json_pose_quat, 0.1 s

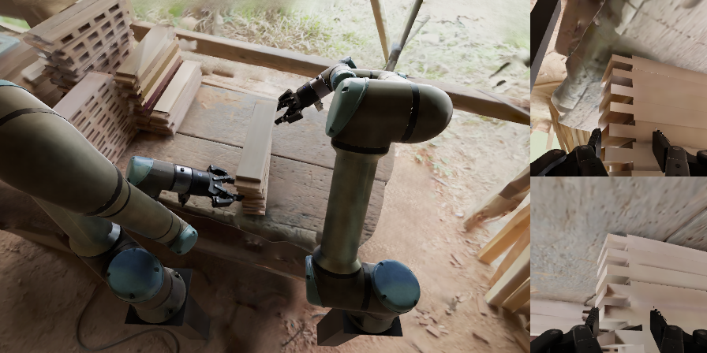R 622 -17 133, -22 79 -57, -97 -26 1, 56. L 294 93 136, 22 -79 -58, 96 27 0, 55. Camera -198 -3 939, 56 1 -83, 4 -100 1
{"right": {"position": [0.622, -0.017, 0.133], "rotation": [0.278, -0.703, 0.541, 0.368], "gripper": 0.056}, "left": {"position": [0.294, 0.093, 0.136], "rotation": [0.364, 0.537, 0.708, -0.279], "gripper": 0.055}}

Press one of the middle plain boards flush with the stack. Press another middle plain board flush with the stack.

{"right": {"position": [0.623, -0.013, 0.140], "rotation": [0.278, -0.704, 0.540, 0.368], "gripper": 0.055}, "left": {"position": [0.296, 0.087, 0.143], "rotation": [0.365, 0.537, 0.707, -0.280]}}
